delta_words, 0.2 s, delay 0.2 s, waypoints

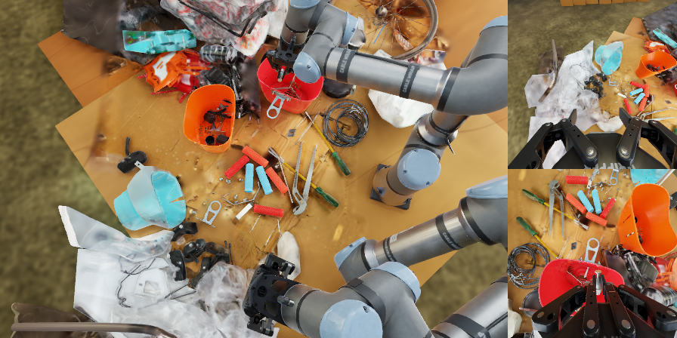R 91 988 660, -14 98 -13, -97 -11 24, 14. L -1 779 -22, -46 87 16, 36 2 93, 88. Camera 1213, 0 95 31, 100 0 0

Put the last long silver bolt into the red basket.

R right 30 down 155 away 16 cw 1 tipright 1 close 14 L open 1
